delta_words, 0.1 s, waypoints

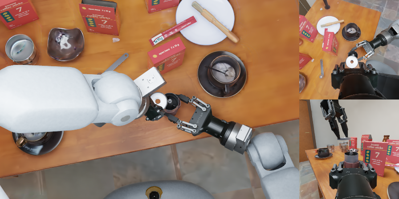R 49 1186 249, -87 14 48, 48 1 88, 52. L 17 1090 233, 29 94 19, 55 0 -84, 51. Camera 1273, 0 98 21, 100 0 0

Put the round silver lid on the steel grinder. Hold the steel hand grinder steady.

R left 1 up 7 near 15 tipaway 1 ccw 2 tipleft 1 close 41 L right 14 up 2 near 20 ccw 2 close 42
